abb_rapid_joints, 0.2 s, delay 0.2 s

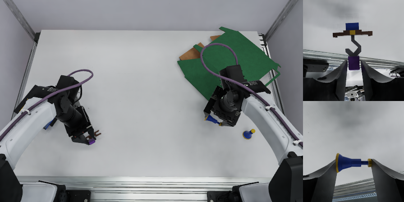R joints 10 90 66 -55 3 38, 281 -243 106, 20 -2 -98, -48 -88 -7, 61. L joints -11 86 60 -64 11 -39, 202 212 97, -6 -19 -98, 48 -86 14, 20. Camera 1 -7 860, 42 0 -91, 1 -100 0
T_ROB_R: MoveAbsJ [10.1,89.5,66.1,-55.0,3.3,38.1], vmax, fine, tool0;
T_ROB_R: g_MoveTo 61.4;
T_ROB_L: MoveAbsJ [-10.8,86.3,59.7,-64.0,10.9,-39.0], vmax, fine, tool0;
T_ROB_L: g_MoveTo 20.0;

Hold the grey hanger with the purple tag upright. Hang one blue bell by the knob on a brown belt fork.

T_ROB_R: MoveAbsJ [17.7,93.3,60.8,-40.7,12.6,61.4], vmax, fine, tool0;
T_ROB_R: g_MoveTo 21.1;
T_ROB_L: MoveAbsJ [-13.5,96.0,66.6,-72.9,22.2,-43.6], vmax, fine, tool0;
T_ROB_L: g_MoveTo 0.0;
